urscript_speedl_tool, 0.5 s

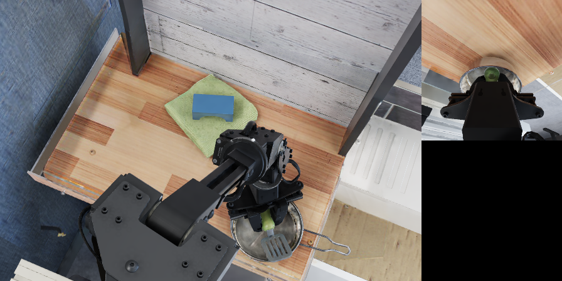R 75 738 174, 9 95 -31, 95 1 30, 19. Camera 770, 0 93 36, 100 0 0

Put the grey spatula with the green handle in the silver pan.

speedl(in_tool([0.001, 0.001, 0.003, 0.00, 0.00, 0.00]), a=5)
rq_move(255)
